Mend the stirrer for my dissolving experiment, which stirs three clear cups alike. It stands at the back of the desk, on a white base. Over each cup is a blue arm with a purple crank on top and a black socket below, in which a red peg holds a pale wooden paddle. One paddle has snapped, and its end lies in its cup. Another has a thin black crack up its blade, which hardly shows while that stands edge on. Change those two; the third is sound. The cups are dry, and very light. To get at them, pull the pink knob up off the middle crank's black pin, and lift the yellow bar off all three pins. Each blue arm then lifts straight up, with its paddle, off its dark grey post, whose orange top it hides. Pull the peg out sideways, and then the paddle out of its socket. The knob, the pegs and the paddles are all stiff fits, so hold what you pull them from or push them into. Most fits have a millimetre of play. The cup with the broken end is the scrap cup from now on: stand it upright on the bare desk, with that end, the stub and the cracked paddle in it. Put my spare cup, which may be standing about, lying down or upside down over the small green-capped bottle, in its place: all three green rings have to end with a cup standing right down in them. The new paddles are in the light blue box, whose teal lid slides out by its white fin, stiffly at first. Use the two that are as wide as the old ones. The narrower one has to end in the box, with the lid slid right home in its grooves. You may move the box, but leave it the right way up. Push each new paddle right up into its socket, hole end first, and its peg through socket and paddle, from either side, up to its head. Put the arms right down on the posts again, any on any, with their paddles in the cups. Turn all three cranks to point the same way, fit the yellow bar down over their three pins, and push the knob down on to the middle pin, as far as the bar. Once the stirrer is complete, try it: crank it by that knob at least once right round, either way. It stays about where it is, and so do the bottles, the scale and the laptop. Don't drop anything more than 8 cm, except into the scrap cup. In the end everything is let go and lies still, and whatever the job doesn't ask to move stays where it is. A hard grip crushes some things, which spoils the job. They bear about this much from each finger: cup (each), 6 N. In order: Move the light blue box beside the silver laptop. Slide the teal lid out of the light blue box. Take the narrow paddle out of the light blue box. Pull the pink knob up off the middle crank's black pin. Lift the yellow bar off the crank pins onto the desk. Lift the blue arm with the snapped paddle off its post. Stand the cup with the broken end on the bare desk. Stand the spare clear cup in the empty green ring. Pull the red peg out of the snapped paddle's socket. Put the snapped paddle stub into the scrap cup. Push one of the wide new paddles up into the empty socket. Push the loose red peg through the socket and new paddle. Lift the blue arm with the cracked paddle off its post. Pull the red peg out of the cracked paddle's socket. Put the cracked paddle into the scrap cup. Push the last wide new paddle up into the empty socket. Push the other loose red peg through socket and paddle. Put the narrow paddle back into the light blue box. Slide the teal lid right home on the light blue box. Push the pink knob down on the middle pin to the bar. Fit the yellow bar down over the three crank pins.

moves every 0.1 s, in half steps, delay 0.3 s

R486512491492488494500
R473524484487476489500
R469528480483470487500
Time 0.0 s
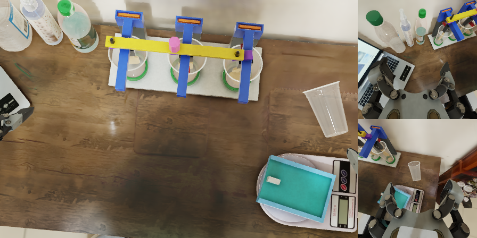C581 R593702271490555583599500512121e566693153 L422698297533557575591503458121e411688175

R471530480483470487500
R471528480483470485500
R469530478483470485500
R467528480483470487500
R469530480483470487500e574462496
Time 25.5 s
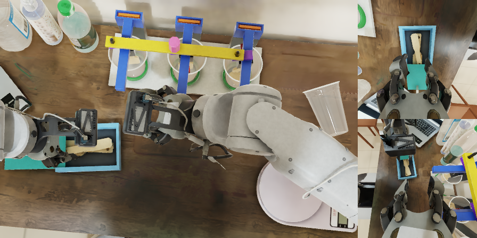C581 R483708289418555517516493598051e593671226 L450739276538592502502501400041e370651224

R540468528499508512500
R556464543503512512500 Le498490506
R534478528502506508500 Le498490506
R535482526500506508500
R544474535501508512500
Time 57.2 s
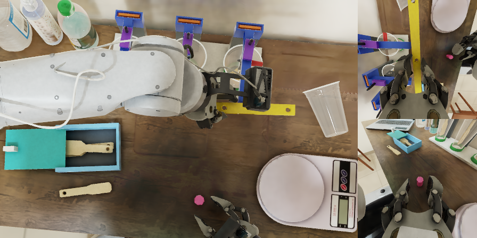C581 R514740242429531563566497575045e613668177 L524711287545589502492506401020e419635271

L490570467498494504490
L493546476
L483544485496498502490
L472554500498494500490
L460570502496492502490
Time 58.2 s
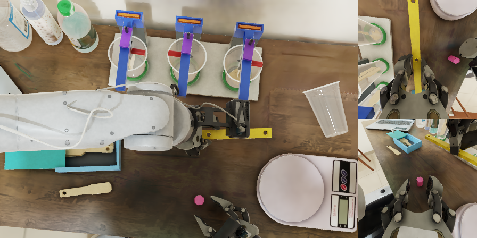C581 R514740242429531563566497575045e613668177 L516735281543590502498504400020e416649267

L482532505
L490530501
L490530499498498502490
L494522498
L496518498
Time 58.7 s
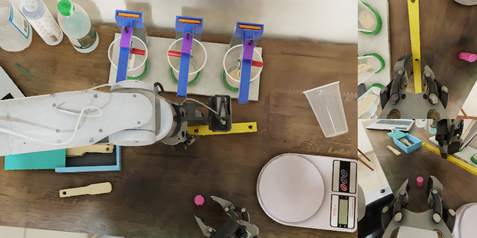C581 R514740242429531563566497575045e613668177 L510745284544590503501502400020e413653265

L500516496
L498516496
L498514498
L498514498
L500514498
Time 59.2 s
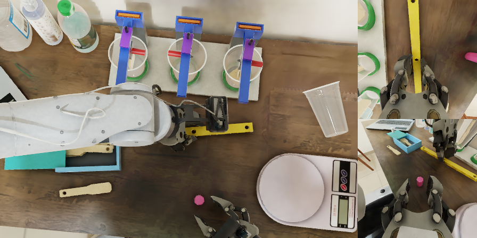C581 R514740242429531563566497575045e613668177 L510749284544590502502502400020e414655264

L500512496e500514492
L498508496e496512494
hold
L498500502500500500521
L498500502500500500521
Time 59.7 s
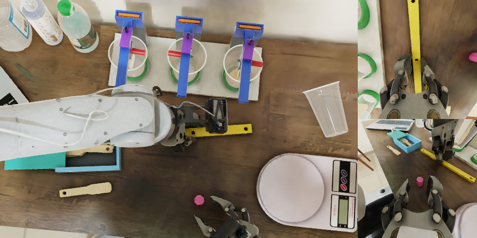C581 R514740242429531563566497575045e613668177 L510752284544590502502501400020e415656263

L498500502500500500517
hold
hold
hold
hold
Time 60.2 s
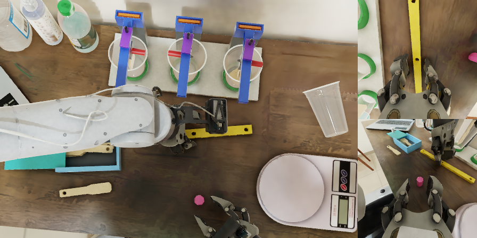C581 R514740242429531563566497575045e613668177 L509752284544590502502501400038e413656263

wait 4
L490464501502496498511
L482428501502492496511
L466408506507482490508
L449406507511474489500
L448412505511472489500
L461412508511472487500e426486458
L477420513511470487500e446496461
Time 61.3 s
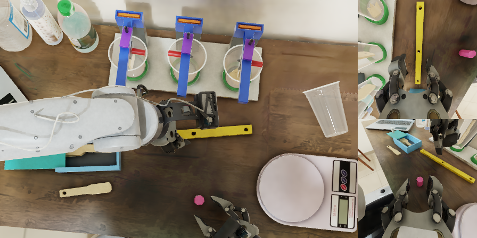C581 R514740242429531563566497575045e613668177 L501736285547588512515505401048e402651260

L489426515509468486500
L503434518507470486500
L513440523507470486500
L525450523507468486500
L535454522507468486500
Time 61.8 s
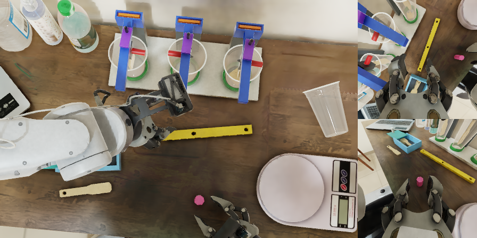C581 R514740242429531563566497575045e613668177 L495716290550580534544511411048e390648254

L545462523507470488500
L552466527507470488500
L558474529505470488500e569548520
L560478532505470488500e577552515
L562486532505468488500
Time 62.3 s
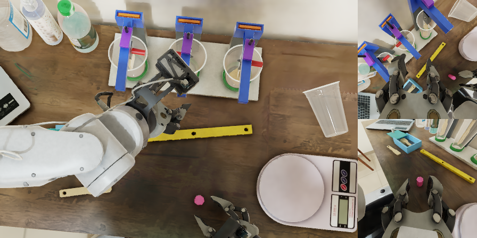C581 R514740242429531563566497575045e613668177 L502705298543572555571510430048e397653256

L564490532505468490500
L543496517502482492500e568584464
L541504514499480490500e573574458
L550502533502470492500
L545502517500480494500
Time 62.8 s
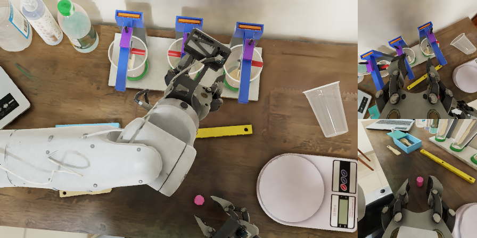C581 R514740242429531563566497575045e613668177 L515701306533565569587507451048e418667257

L539504518500482494500e576536464
L538502530504476494500e587536455
L543506523500478494500
L525506510498490496500
L517500511502492498500e542514470
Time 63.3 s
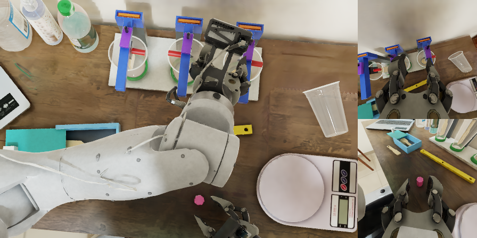C581 R514740242429531563566497575045e613668177 L525700314520560577596505471048e436679248

L517502517502488498500e552514463
L523506511500488496500
L517502511500492498500
L514500509500494498500
L511494511502494498500e538508464
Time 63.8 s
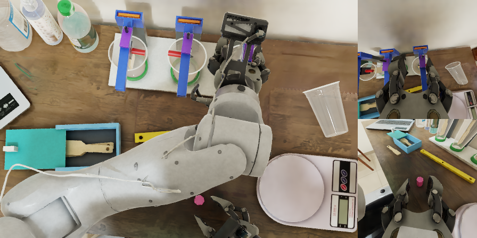C581 R514740242429531563566497575045e613668177 L530701318513558580598503482048e450682240

L512496509502496498500e541512456
L510506503498494496500
L508504506500494498500
L510498507e527498480
L506496504e521500481
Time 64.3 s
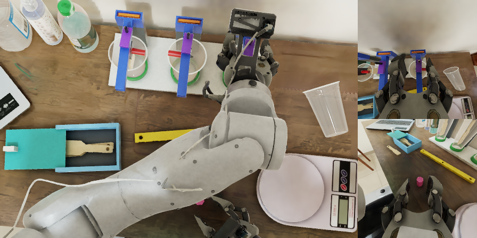C581 R514740242429531563566497575045e613668177 L532701321510557581599502487048e458683235

L502502496
hold
hold
hold
hold
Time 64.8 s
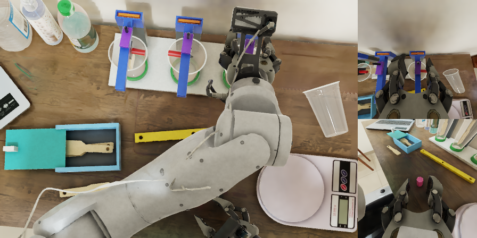C581 R514740242429531563566497575045e613668177 L533701321509557582599502488048e461683232

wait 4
L502520504500498500487
L502534506500498500487
L498538504498500502491
L498530504e509506479
L500526504e511504479
L498526500
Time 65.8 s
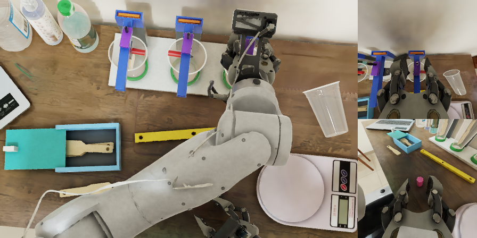C581 R514740242429531563566497575045e613668177 L534706322509557582599502488037e462683231

L498520502
L500516502
L500514502
L500512502
L500508502
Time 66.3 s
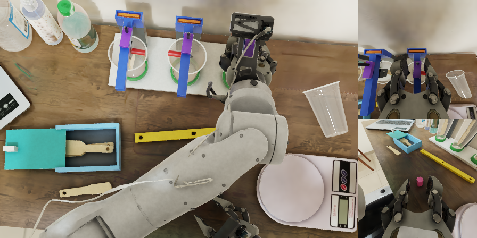C581 R514740242429531563566497575045e613668177 L534710323508557582599502488037e463684228

L500504500
L500502500500500500462
L500502500500500500462
L500502500500500500476
L498502500500500500481
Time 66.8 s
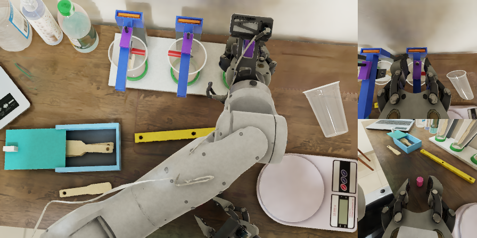C581 R514740242429531563566497575045e613668177 L534712323508557582599502488024e464684228

L498502500500500500481
L500502500500500500481
L500498502498500500490
L500492502496500500490
L500494502
L500494502
L500494502
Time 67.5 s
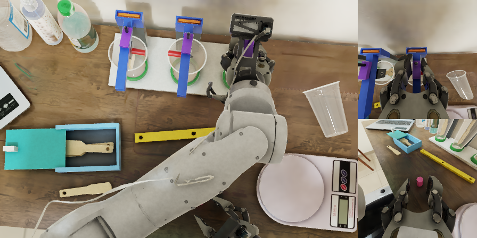C581 R514740242429531563566497575045e613668177 L534712323508558581599502488019e464684228

L500494502
L500496502
L500496502
L500494502
L500494502
L500490502
L502486502
L502482504
L502482504
L502478506
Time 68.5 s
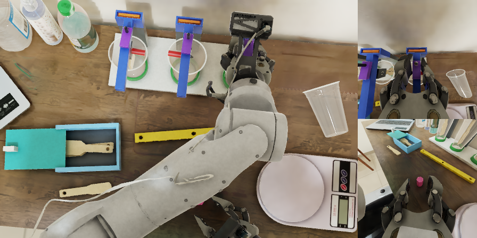C581 R514740242429531563566497575045e613668177 L534712323509559580599502488019e464683229

L502478504
L502478504
L502482504
L502482504
L500478504
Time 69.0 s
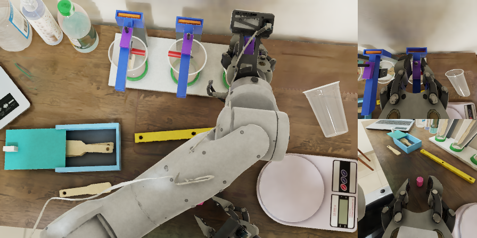C581 R514740242429531563566497575045e613668177 L534709323508560580599501488019e464683229

L500478504
L502482504
L502484504
L502480504
L502478504
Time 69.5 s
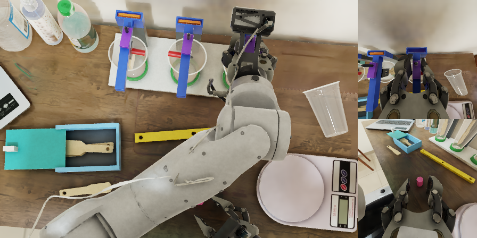C581 R514740242429531563566497575045e613668177 L534707323509559580599501488019e464683230

L502482504
L502482504
L502478504
L502478504
L502482504
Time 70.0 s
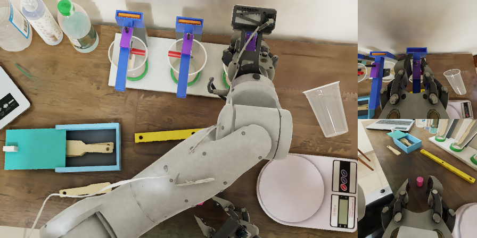C581 R514740242429531563566497575045e613668177 L534705323508560580599501488019e464682231

L502482504
L502478504
L502478504
L502482504
L502488502
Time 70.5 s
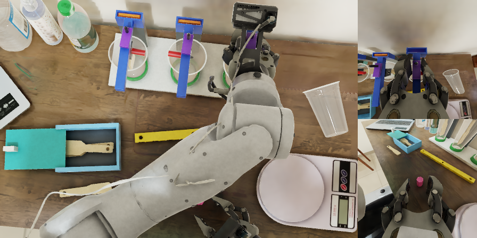C581 R514740242429531563566497575045e613668177 L534702323508560580599501489019e464682231

L502492500
L502492502
L502494502
L500494502
L500496500
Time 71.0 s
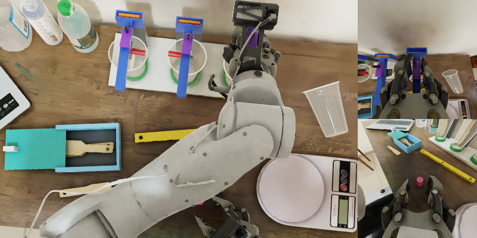C581 R514740242429531563566497575045e613668177 L534701323508559580599501489019e464682232

Le506500492
hold
hold
hold
hold
R512496529500506502540 L500480500
